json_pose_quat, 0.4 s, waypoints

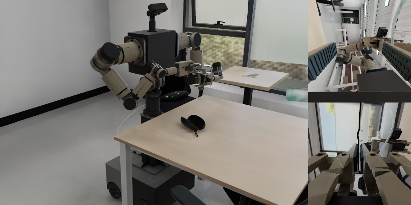R 347 48 360, 13 99 0, 7 -1 -100, 4. L 352 39 267, 1 -99 17, 1 17 99, 76. Base. Head 0 54. Camera 1406 -1618 822, -61 72 -34, 76 65 0
{"right": {"position": [0.347, 0.048, 0.360], "rotation": [0.703, -0.707, 0.024, -0.071], "gripper": 0.004}, "left": {"position": [0.352, 0.039, 0.267], "rotation": [0.764, 0.645, 0.005, 0.001], "gripper": 0.076}, "base": [0.000, 0.000, 0.000], "head": [0.000, 0.948]}

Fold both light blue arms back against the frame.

{"right": {"rotation": [0.704, -0.706, 0.025, -0.071], "gripper": 0.000}, "left": {"position": [0.365, 0.041, 0.289], "rotation": [0.765, 0.644, 0.008, 0.009]}, "head": [0.000, 0.947]}
